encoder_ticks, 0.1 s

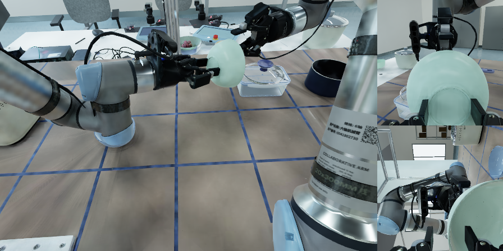R joints 73 -60 77 -23 -43 -86, 496 -180 307, -43 90 -5, 2 -5 -100, 43. L joints -108 -118 -124 49 43 12, 463 -112 252, 43 -89 -18, -90 -44 0, 54. Camera -20 -39 535, 69 -1 -73, -4 -100 -3
2877,1362,2924,1790,1561,1074,43,825,701,633,2603,2541,2183,54

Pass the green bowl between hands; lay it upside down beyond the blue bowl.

2861,1372,2887,1819,1546,1071,66,849,739,601,2592,2517,2192,44
